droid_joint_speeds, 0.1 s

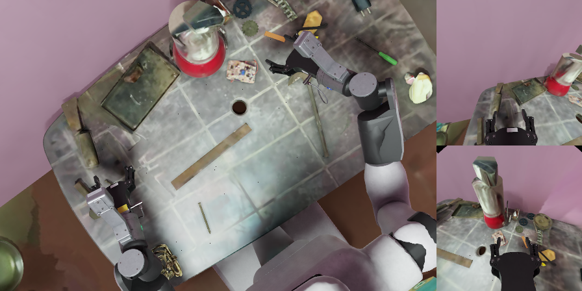R joints -6 14 24 -116 -12 51 50, 466 -316 168, 78 23 -58, 28 -96 -1, 70. L joints 8 17 3 -126 -23 59 7, 469 206 182, 82 -14 -56, -17 -99 1, 70. Camera 328 -19 1298, 3 -3 -100, -60 -80 0

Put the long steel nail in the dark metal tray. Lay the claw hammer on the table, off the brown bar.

[-0.21, -0.25, 0.03, -0.25, -0.12, 0.12, -0.27, 0.00, -0.02, -0.10, 0.05, -0.15, -0.09, 0.63, 0.11, 0.00]
